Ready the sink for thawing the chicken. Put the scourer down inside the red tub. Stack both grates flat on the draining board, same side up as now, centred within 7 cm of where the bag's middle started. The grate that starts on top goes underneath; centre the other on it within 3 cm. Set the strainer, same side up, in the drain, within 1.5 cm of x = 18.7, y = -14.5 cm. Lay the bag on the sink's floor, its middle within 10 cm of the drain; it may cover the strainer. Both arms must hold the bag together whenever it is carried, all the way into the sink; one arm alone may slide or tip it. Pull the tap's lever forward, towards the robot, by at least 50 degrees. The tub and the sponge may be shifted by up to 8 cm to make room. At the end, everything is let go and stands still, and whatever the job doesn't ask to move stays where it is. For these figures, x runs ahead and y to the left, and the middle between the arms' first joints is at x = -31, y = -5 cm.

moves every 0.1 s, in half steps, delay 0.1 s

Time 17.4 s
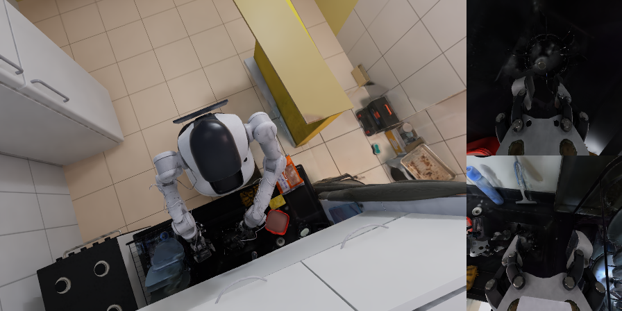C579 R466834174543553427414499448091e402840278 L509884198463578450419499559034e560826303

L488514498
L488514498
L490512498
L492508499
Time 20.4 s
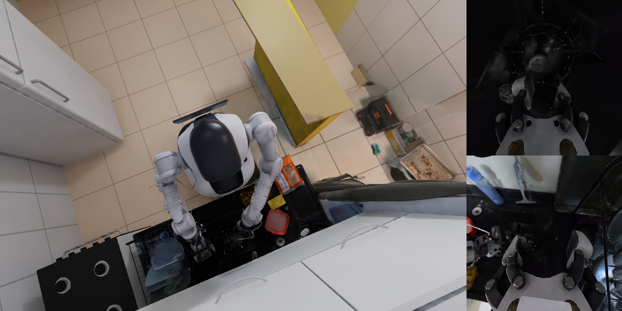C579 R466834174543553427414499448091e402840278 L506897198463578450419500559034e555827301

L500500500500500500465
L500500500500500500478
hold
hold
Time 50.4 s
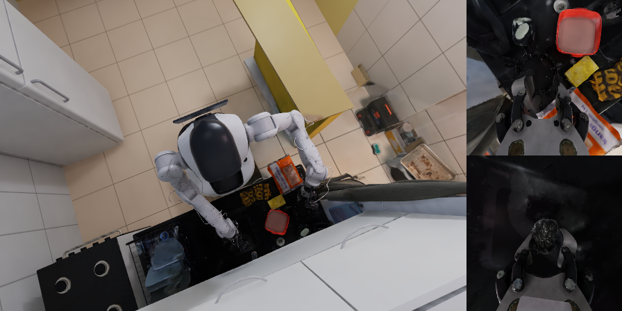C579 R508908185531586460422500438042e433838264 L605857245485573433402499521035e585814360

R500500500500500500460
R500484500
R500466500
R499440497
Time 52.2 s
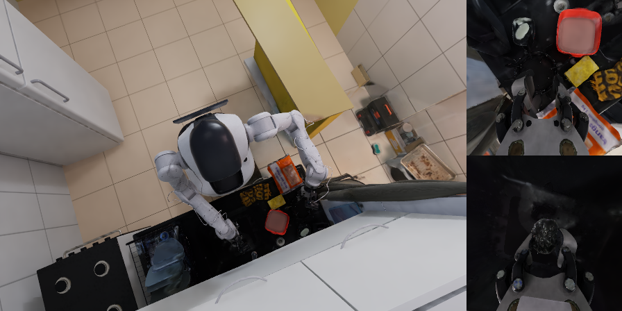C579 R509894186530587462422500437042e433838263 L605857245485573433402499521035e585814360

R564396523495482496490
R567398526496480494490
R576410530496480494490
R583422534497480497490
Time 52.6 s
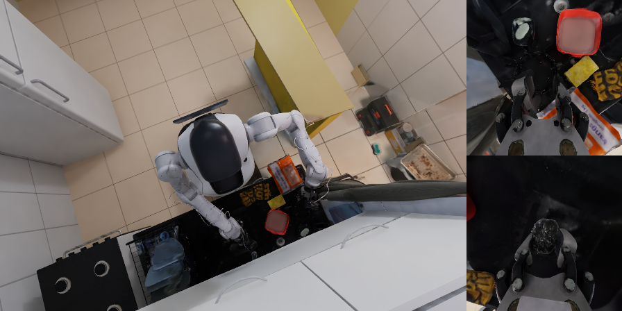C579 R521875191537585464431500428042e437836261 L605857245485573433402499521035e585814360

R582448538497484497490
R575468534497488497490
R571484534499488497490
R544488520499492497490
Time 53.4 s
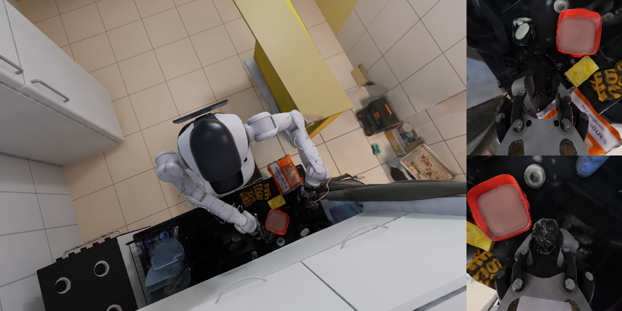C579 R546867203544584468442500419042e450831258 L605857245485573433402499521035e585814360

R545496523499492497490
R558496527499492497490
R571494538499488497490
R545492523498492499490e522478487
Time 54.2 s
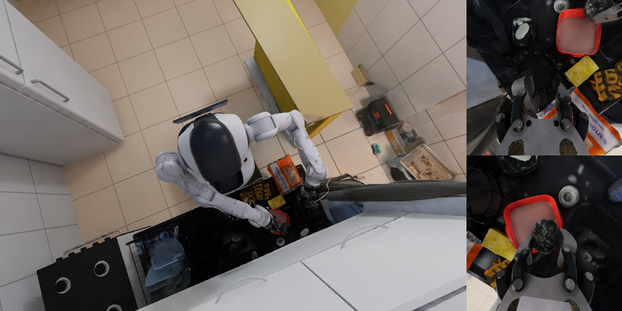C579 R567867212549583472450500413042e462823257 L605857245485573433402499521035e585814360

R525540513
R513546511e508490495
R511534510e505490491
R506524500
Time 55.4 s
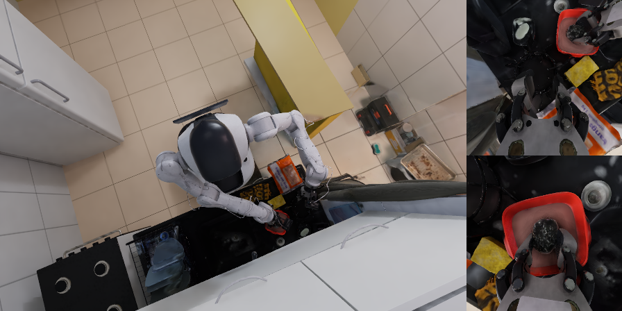C579 R571882215549583472451499413042e466820257 L605857245485573433402499521035e585814360

hold
R503498503
R503498503
hold
R501498503500498500522 L500500500500500500536
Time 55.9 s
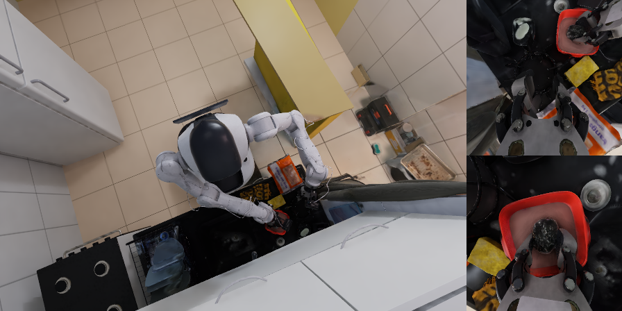C579 R571882215549583472451499413042e466819257 L605857245485573433402499521035e585814360

R502498501500498500522 L500500500500500500536
R500500500500500500519 L500500500500500500524
R500500500500500500505 L500500500500500500506
hold
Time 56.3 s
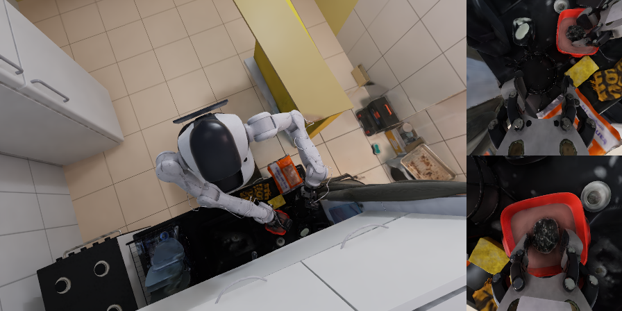C579 R571882215549583472452499413062e466819257 L605857245485573433402499521070e585814360

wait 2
R500476500
R500452500
R496432494
R489426490
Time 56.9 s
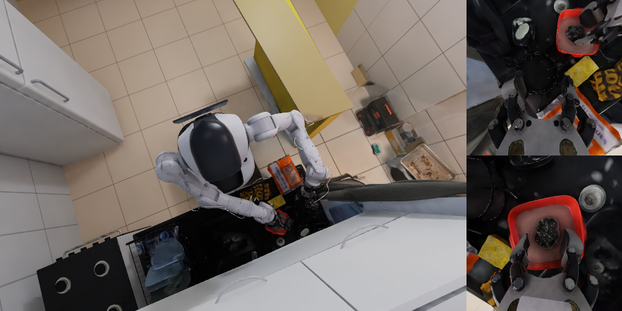C579 R571874216549583473452500412062e465819255 L605857245485573433402499521070e585814360

R490436488497502497500
R471454481496506494500 L488504474504500499500
R449470477495508496500e444520471 L474506448507500498500
R437476475495510496500e438520471 L459510432507502498500
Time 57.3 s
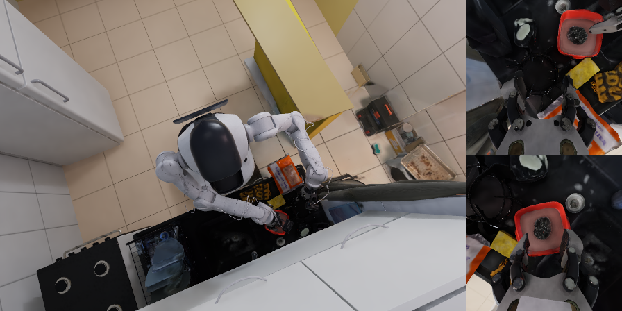C579 R565864213550581470449499414062e459821252 L604857240487575435402500520070e586815356

R459482485496504499500 L468508452
R459486485497504497500 L470508453504502499500
R444486480496508494500 L468514446509500499500
R432486471495510496500 L456512433508502501500
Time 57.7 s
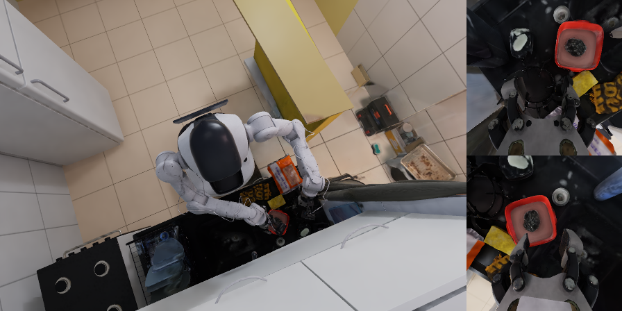C579 R555860209551579465445498417062e449824248 L598859230488578438402500520070e586818345

R454490481497506497500 L468506452
R456486482495506496500 L468508452506502500500
R444484480495508496500 L467514445510502497500
R433484474496510494500 L454512432509504499500
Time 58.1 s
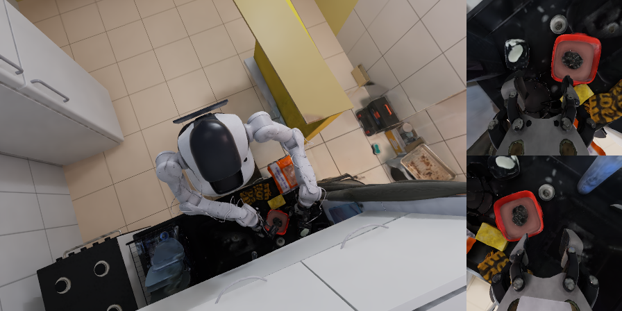C579 R545857205551576460441497419063e439827247 L593860219488581442402500520070e584820333

R454490481497508497500 L470508455506502500500
R454490481497508497500 L470510455507502498500
R444482480496508494500e444500490 L467516445511500498500
R431482473495510496500e434498489 L452514434511502498500
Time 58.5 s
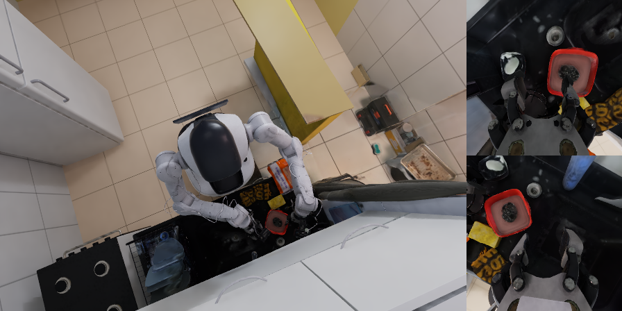C579 R535854201551573455436497423063e430829247 L587862209489584447402499520070e582819320

R454488481494506498500 L468510454507502498500
R455488484497506497500 L469512457507502498500e492480446
R444484478496508494500 L468520448511502498500e486474433
R432482471494510494500 L457520436511504498500
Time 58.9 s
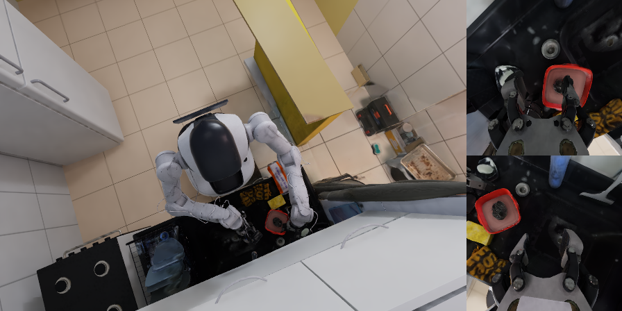C579 R524851197551570450433496426063e420829246 L581864198490587452402499520070e578817307

R453490483497506497500 L471514458507502498500
R453488483497506497500 L478524460505502498500
R444482480495508496500 L481542453
R431482473495510496500 L471548445504502499500
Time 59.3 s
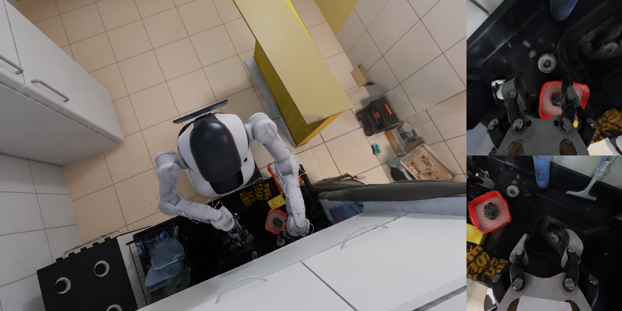C579 R514848193550567446429496430063e411828247 L577869188490589455402500520070e573813296

R456488482497506497500 L481532465
R454488481497508497500 L491512488
R442484479496508494500e446486508 L499504497
R429480472494510494500e438484514 L497506501
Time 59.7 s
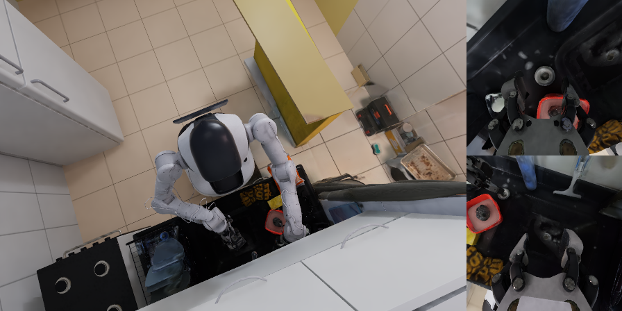C579 R503845189550564442425497433063e402827249 L575873184490589456402499520070e569809289

R454488481496508499500 L496504501
R455490484496506499500 L494504500
R444484480495508496500 L494504500
R427480472493510495500 L496502501
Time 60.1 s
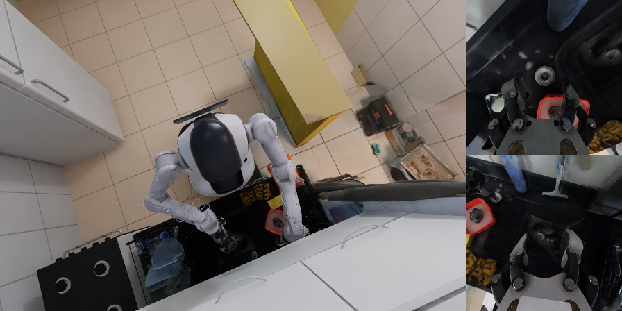C579 R493842184548561437422497438063e393825252 L575873184490589456402499520070e569809289

R455488484497506497500
R455490484497506497500
R444484480496508494500
R432482476495510496500
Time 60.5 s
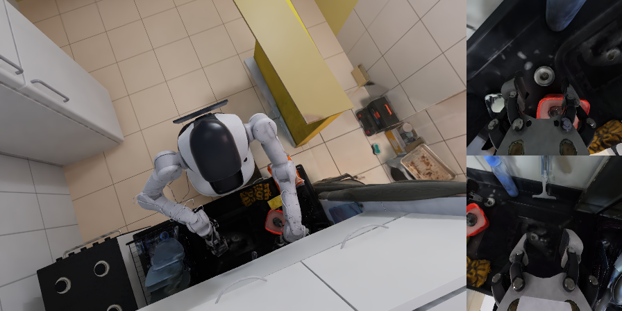C579 R482839180547557433419498442063e385822256 L575873184490590457402499520070e569809289

R454490486496506499500
R464492487496506499500
R464490487497506497500
R464490487
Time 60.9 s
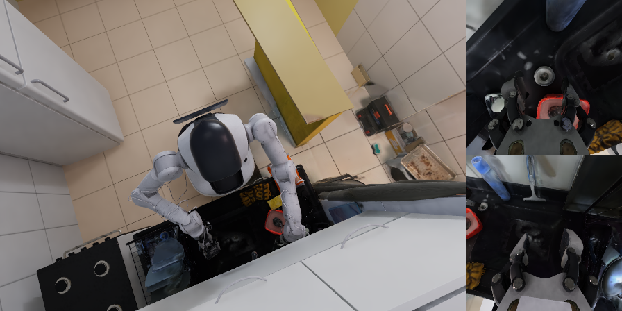C579 R474836177545555429416499446063e379819259 L575873184490589456402499520070e569809289

R472492490498504499500
R477494492e493502514
R483494494e495502513
R485496495498502499500
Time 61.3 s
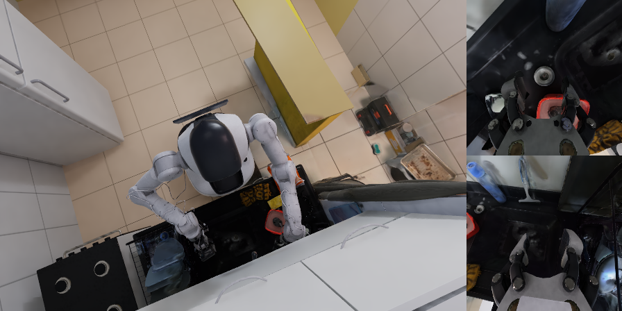C579 R469835176544554428415499447063e376818262 L575873184490589456402499521070e569809289

R485496495
R484496496499502497500
R485494495
R491496497
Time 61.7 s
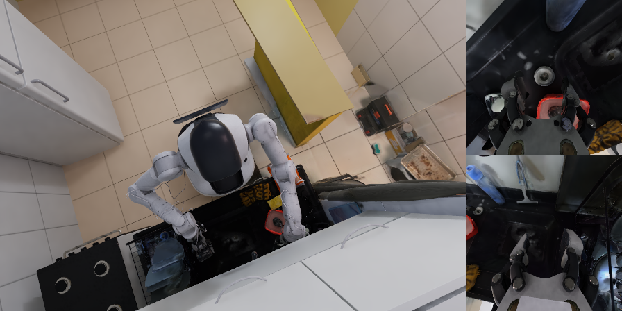C579 R467834175544553427415500448063e375818263 L575873184490589456402499521070e569809289

R494498498
hold
hold
hold
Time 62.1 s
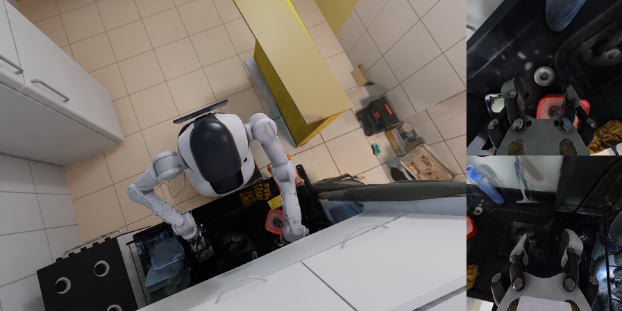C579 R466834175544553427415499448063e374818264 L575873184490590456402499521070e569810290

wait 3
L500520500493494502500
L498534499487488502500
L501540504489488502500
L499528502490492503500
L502520501495494502500
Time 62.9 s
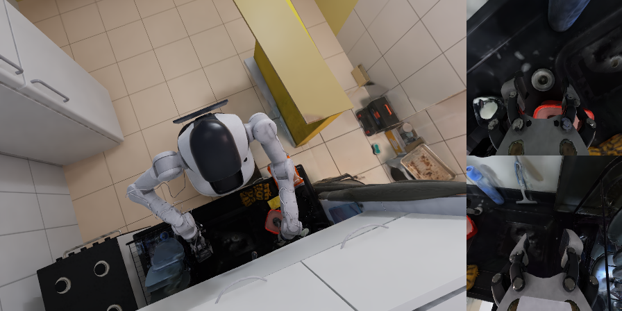C579 R466834175544553427415499448063e374818264 L574880184493586449401500514070e568814293

L504516501
L504514499
L501514498
L501514498
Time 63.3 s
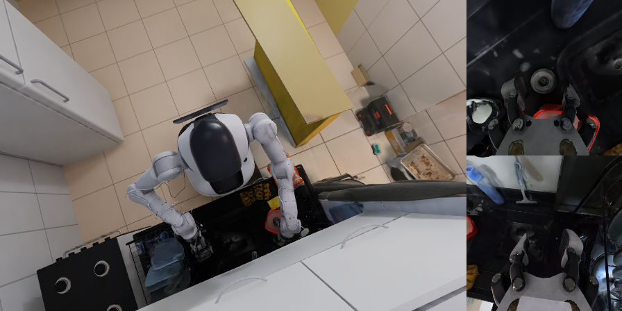C579 R466834175544553427415499448063e374818264 L574883184493585448401499512070e568815294

L499512497
L499508497
L499502497
hold
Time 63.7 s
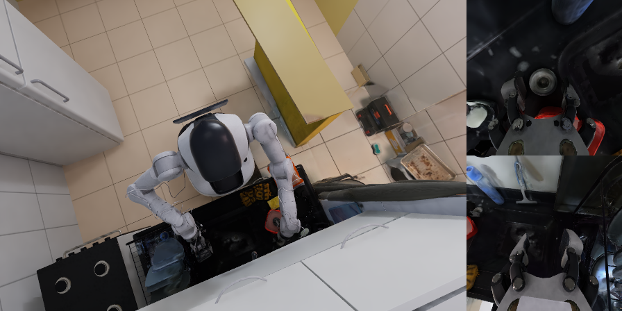C579 R466834175544553427415499448063e374818264 L574885184493585448401499512070e567815293

L499498496
L499498496
L499496497
L499496497
hold
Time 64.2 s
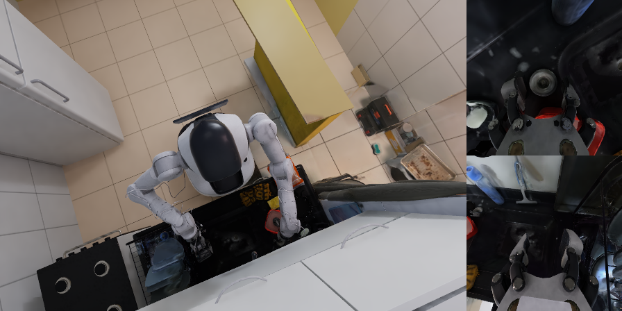C579 R466834175544553427415499448063e374818264 L574885184493585448401499512070e567815293

hold
hold
L500500500498500499474
L500500500498500499474
L501502503500500500483
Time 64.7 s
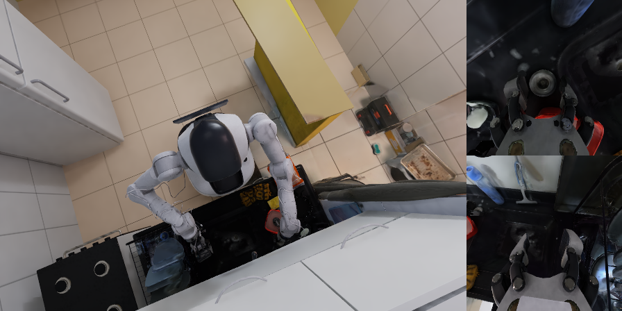C579 R466834175544553427415499448063e374818264 L574884183493585447401499513055e567815293

L503504503500498500490
L502502501500498500490
L501502503500500500490
L501484503
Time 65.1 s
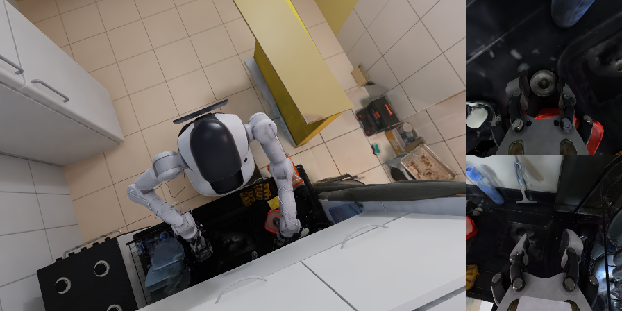C579 R466834175544553427415499448063e374818264 L574884183493585447401499512055e568815294

L502468501
L499438496
L500418494
L501442492
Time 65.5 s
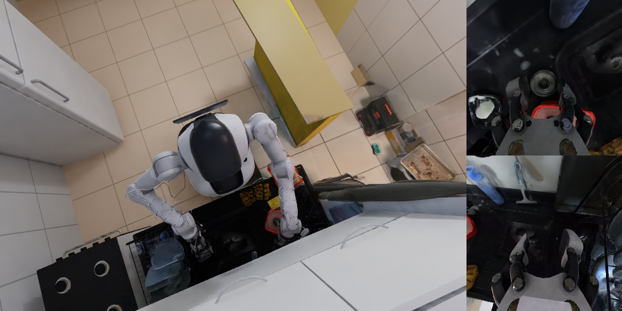C579 R466834175544553427415499448063e374818264 L574876185493586449401500513055e569815295

L503474492
L503492497
L503492497
L501492496
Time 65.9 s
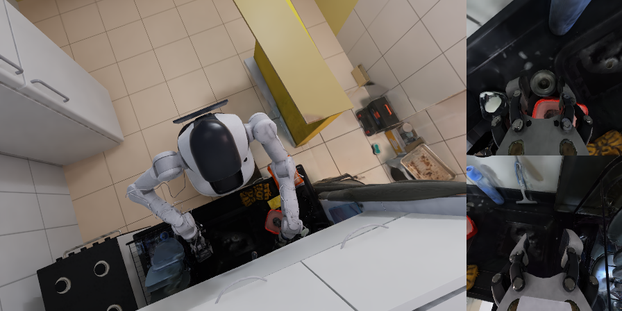C579 R466834175544553427415499448063e374818264 L574873184493585448401500513055e570815295

L501492496
L501496496
hold
hold
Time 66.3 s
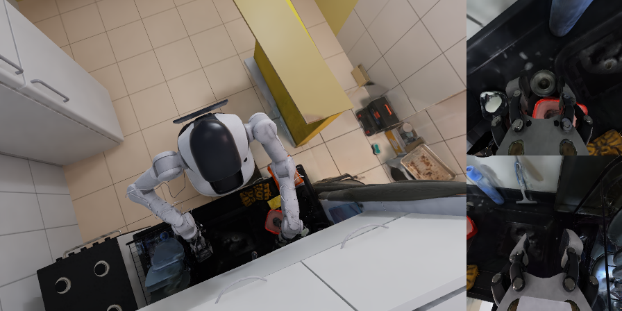C579 R466834175544553427415499448063e374818264 L575872184493585447401500512055e570816295

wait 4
L468496501
L438494501
L420498503
L421504507
L418506509
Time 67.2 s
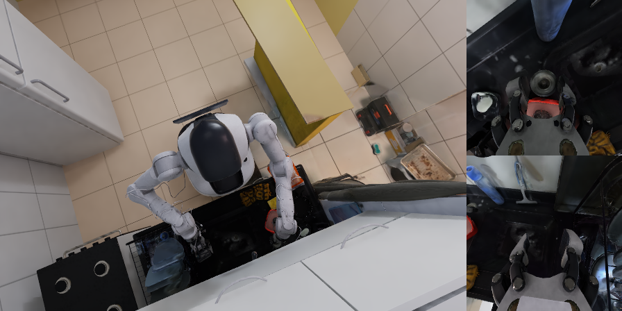C579 R466834175544553427415499448063e374818264 L563870184493584447401499511055e566818296

L419506507
L419514507503506499490
L420520509503508499490
L420522509501510498490
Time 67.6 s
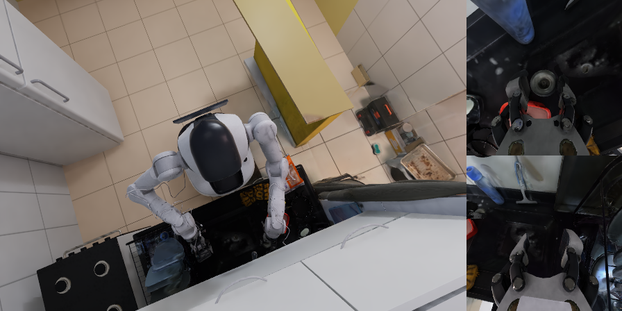C579 R466834175544553427415499448063e374818264 L548872184492584447401499513055e561820296

L424528509501510498490
L425536507502512501490
L427540508502512501490
L431544509503512499490
